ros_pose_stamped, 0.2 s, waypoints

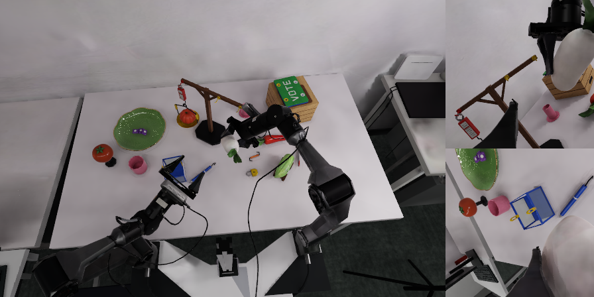R 319 -40 261, 12 67 -74, -38 -66 -65, 52. L 213 96 281, 74 -66 13, -48 -65 -59, 82. Camera -148 1 1034, 49 -1 -87, -7 -100 -3
right_pose: {position: {x: 0.3194, y: -0.0398, z: 0.2611}, orientation: {x: -0.910, y: 0.202, z: 0.015, w: 0.363}}
right_gripper: {position: 0.0517}
left_pose: {position: {x: 0.2131, y: 0.0956, z: 0.2812}, orientation: {x: 0.510, y: -0.417, z: 0.752, w: 0.035}}
left_gripper: {position: 0.0822}

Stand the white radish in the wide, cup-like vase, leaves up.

right_pose: {position: {x: 0.3119, y: -0.0120, z: 0.2589}, orientation: {x: -0.908, y: 0.222, z: 0.042, w: 0.352}}
right_gripper: {position: 0.0406}
left_pose: {position: {x: 0.2121, y: 0.0955, z: 0.2789}, orientation: {x: 0.511, y: -0.418, z: 0.750, w: 0.036}}
left_gripper: {position: 0.0818}
